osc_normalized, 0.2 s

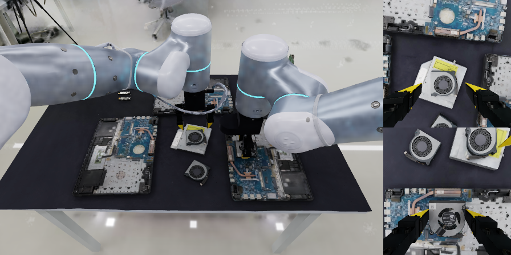R 567 -165 58, 0 -1 -100, 100 -6 0, 70. L 664 -2 72, 1 0 -100, 4 -100 1, 84. Camera 110 11 679, 67 0 -74, -4 -100 -3

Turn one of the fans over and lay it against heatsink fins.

[0.001, -0.001, -0.014, 0.000, 0.000, 0.000, 0.29, 0.001, -0.001, -0.024, 0.000, 0.000, 0.000, -1.00]
